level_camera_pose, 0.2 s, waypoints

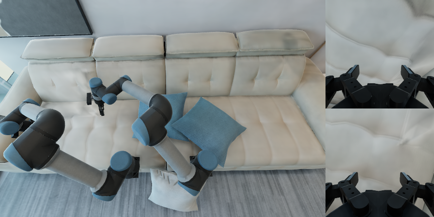R -490 947 577, -19 97 -12, -28 6 96, 85. L -879 957 424, 35 92 19, -46 -1 89, 85. Camera 1516, -2 85 53, 100 3 0
R378737394481597488472506596085 L280739356535592519454499589085

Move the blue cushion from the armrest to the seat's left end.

R404723387496600495482504598085 L303727366547587515465502594085
